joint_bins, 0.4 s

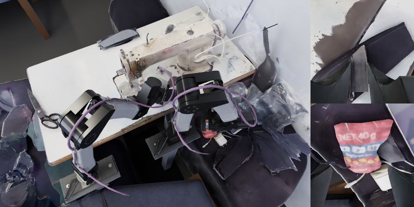R joints -111 89 30 -30 -28 -86, -23 -388 -37, 43 -18 -88, -41 -91 -1, 86. L joints -67 108 51 27 -7 -4, 203 -240 41, 45 -73 -51, -85 -52 0, 25. Camera -203 -9 857, 40 -19 -90, -44 -90 -1

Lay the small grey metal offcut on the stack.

126 143 124 144 123 126 255 128 129 129 126 129 128 138
